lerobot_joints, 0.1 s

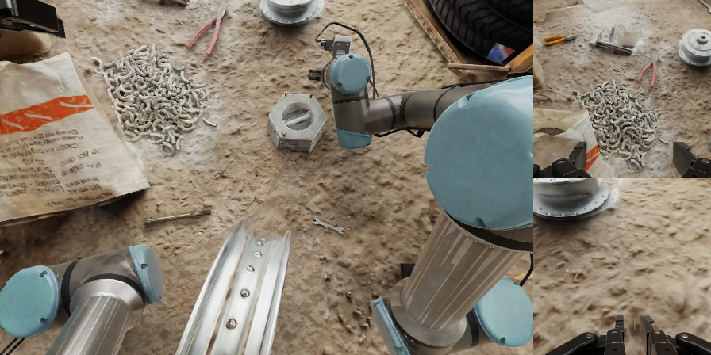R joints 105 -60 118 -182 -102 -165, 607 -176 55, 58 -6 -81, -8 -100 2, 21. L joints -75 -54 -112 -74 82 -168, 382 343 450, 51 0 -86, 1 -100 1, 88. Camera 72 3 770, 29 0 -96, 2 -100 0
{"right_j1.pos": 104.7, "right_j2.pos": -60.0, "right_j3.pos": 118.2, "right_j4.pos": -182.2, "right_j5.pos": -101.7, "right_j6.pos": -164.6, "right_grip.pos": 24, "left_j1.pos": -75.2, "left_j2.pos": -54.0, "left_j3.pos": -111.8, "left_j4.pos": -74.2, "left_j5.pos": 82.3, "left_j6.pos": -167.6, "left_grip.pos": 100}

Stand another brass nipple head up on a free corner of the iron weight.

{"right_j1.pos": 103.3, "right_j2.pos": -57.9, "right_j3.pos": 118.1, "right_j4.pos": -185.0, "right_j5.pos": -100.5, "right_j6.pos": -166.5, "right_grip.pos": 23, "left_j1.pos": -75.2, "left_j2.pos": -54.0, "left_j3.pos": -111.8, "left_j4.pos": -74.2, "left_j5.pos": 82.3, "left_j6.pos": -167.6, "left_grip.pos": 100}
